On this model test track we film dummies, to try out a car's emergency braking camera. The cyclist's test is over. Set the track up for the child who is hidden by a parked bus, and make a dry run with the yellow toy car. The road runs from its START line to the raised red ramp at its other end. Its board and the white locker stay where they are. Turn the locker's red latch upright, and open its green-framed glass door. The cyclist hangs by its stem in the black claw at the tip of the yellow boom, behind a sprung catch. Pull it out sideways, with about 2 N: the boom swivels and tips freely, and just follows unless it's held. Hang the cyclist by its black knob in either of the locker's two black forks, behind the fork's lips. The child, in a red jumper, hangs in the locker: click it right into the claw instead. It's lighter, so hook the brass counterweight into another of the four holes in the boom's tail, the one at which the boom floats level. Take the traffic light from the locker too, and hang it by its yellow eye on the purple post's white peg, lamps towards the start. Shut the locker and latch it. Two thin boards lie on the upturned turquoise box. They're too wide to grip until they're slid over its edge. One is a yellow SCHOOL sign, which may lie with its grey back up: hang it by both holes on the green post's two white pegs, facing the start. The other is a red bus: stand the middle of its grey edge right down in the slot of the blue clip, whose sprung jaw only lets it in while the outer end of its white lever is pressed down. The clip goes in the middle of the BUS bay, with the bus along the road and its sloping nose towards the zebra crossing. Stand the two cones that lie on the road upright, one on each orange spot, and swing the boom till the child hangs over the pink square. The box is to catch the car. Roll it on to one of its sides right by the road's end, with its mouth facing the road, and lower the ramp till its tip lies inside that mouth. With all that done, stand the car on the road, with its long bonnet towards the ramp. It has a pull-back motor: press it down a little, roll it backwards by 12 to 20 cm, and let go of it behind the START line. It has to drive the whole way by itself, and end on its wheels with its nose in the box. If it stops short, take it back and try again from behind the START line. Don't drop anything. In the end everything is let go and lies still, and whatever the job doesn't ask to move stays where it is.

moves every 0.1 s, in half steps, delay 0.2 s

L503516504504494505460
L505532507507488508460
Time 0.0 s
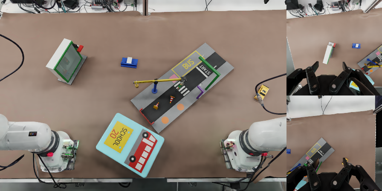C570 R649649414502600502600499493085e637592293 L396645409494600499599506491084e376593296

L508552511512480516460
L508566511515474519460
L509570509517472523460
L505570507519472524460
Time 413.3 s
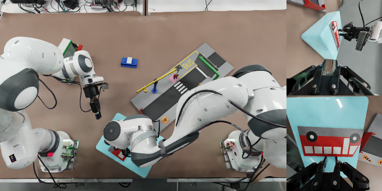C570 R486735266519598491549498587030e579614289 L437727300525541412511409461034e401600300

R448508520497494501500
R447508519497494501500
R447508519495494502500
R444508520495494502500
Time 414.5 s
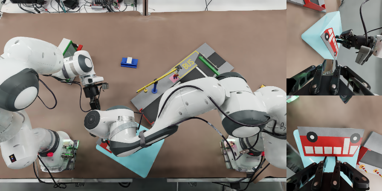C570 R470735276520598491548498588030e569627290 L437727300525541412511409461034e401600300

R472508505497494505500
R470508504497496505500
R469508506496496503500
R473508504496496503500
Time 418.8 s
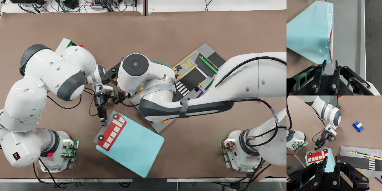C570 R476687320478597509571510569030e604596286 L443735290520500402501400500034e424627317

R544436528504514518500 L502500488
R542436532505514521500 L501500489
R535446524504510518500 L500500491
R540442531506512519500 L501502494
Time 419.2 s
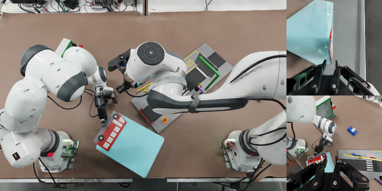C570 R479679328471595513575514564030e610594283 L443735289521499402501400501034e424627317

R542436536505514521500
R544426544505516523500
R547420551507518524500
R549418552510518524500
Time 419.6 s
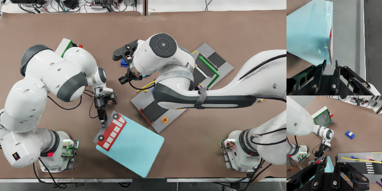C570 R481672336464591518578519560030e614592280 L443735288521499402500400501034e424627317

R547418551510518524500
R541438529506514519500
R541438529506514519500
R541436534505514521500
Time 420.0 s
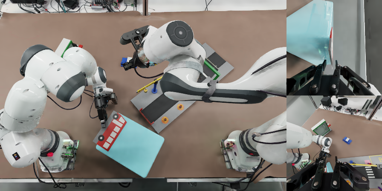C570 R485662347457586526580524554030e618591277 L443735288521500402500400500034e424627317

R537442529505514521500
R538442530506514519500
R538444526504514518500
R536448522505512516500
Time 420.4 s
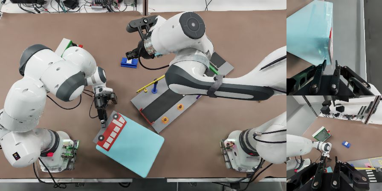C570 R487655354452582531581529551030e621590276 L443735288522500402500400500034e423627317

R534452516503510515500
R531462506502508513500
R530466500501508510500
R529468497501508510500
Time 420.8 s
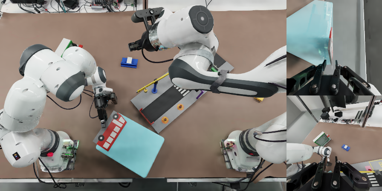C570 R489650360449579535582532547030e622590275 L443735288522500402500400500034e423627317

R529468497501506510500
R528468499503506511500
R528468499503506511500
R529468497501506510500
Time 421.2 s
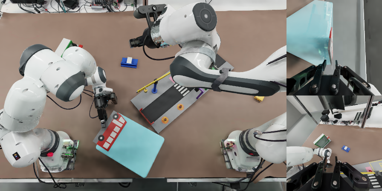C570 R489648362448577536582534546030e623590275 L443735288522500402500400500034e423627317

R530470496502506508500
R527474492501506507500
R526478487501504507500
R524480486501504507500
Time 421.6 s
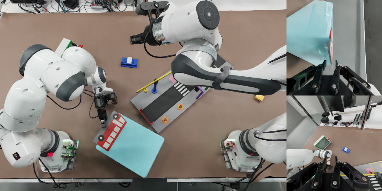C570 R490646364447576538582535545030e623590275 L443735288522500402500400500034e423627317

R524480486502504505500
R525482484502504505500
R522482485
R518486484
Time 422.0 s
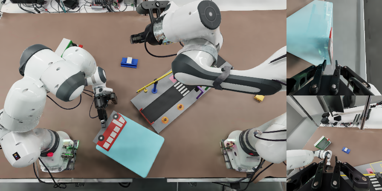C570 R491646364446575538582536544030e624589274 L443735288522500402500400500034e423627317

R510490490
R503496495
hold
R493502505
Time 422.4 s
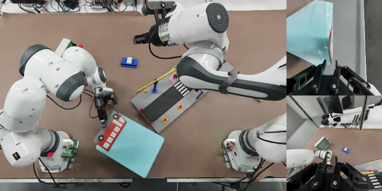C570 R494644361446574539582537543030e626589270 L443735288522500402500400500034e423627317

R493502505
R493500505
R491500504
R491500504
R491500504
R491500504
R491500504
R492498502
R494498503
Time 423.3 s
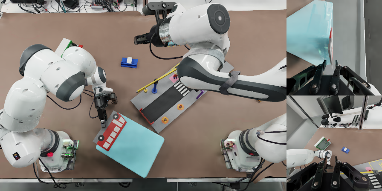C570 R494644362446574540582537543030e626589270 L443735288522500402500400500034e423627317

R495498502
hold
hold
hold
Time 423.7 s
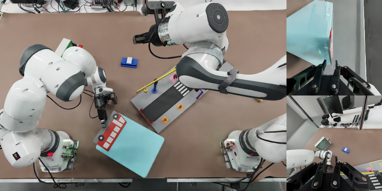C570 R493644362446574539582537543030e626589271 L443735288522500402500400500034e423627317

hold
hold
L500500500500500500466
L500500500500500500466
L500500500500500500466
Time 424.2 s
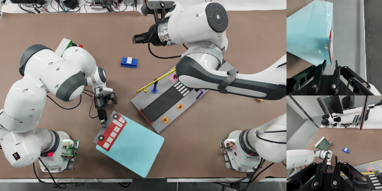C570 R493644362446574539582537544030e626589271 L443735288522500402500400500034e423627317

L500500500500500500481
hold
hold
hold
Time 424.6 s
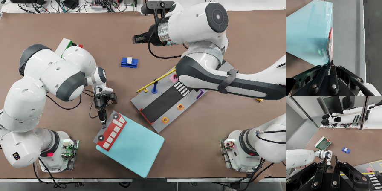C570 R493644362446574539582537544030e626589271 L443735288522499402500400501004e423626317

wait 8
L497484505
L497464510
L496424516
L494382519
L497360523500496496496
L500350521498494492496
L507370529499488486497
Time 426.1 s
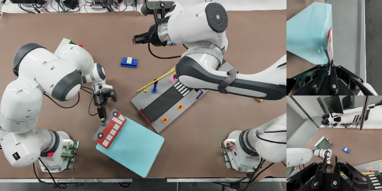C570 R493644362446574539582537544030e626589271 L443728293521502402502400498004e419620315

L513394539500482479496
L517412548500478475497
L523422558497474471496
L531424565497470469497
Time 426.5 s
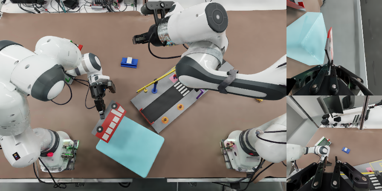C570 R493644362446574539582537544030e626589271 L445714299527506404496400493003e411611311

L535424569498468467497
L538424573499470465497
L539422574499470463497
L539422574501472464497
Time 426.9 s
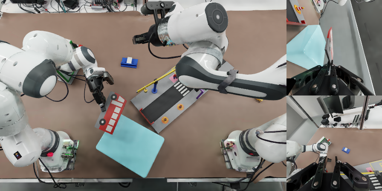C570 R493644362446574539582537544030e626589271 L448708308540505409487402489003e406608311

L537422575501472464497
L535422574501474464497
L532422575501474464497
L532422575502474462497
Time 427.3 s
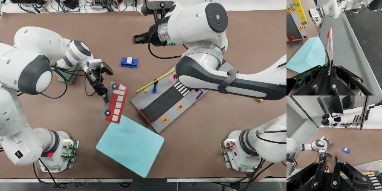C570 R493644362446574539582537544030e626589271 L454702318552503415477404483003e403607312

L533422577502474462497
L531420576504474463497
L531420576504474463497
L530420575504474463497
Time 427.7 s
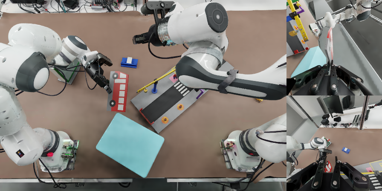C570 R493644362446574539582537544030e626589271 L458696329563499422468408476003e400607313

L528422574505474462497
L526422573507474463497
L524424572507476463497
L523422574507476463497
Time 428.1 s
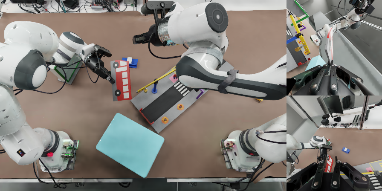C570 R493644362446574539582537544030e626589271 L463690339572493431461414468003e399606314

L525422575507476463497
L525420580508474461497
L526422578508474461497
L518436560507482467497
